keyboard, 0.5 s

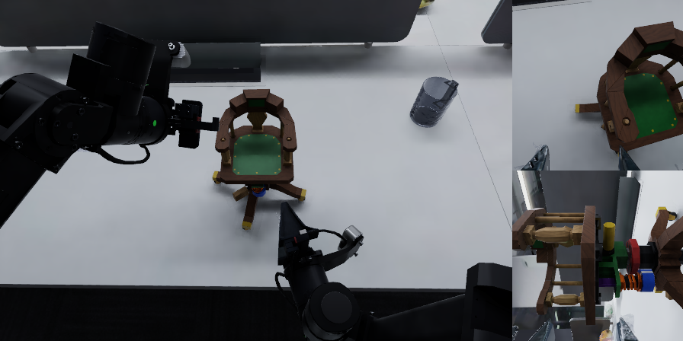R 33 554 265, -25 2 97, 1 100 -2, 41. L -122 414 355, 25 75 61, 96 -11 -25, 42. Camera 707, -2 84 54, 100 3 0

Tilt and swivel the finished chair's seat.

R> d2 s8
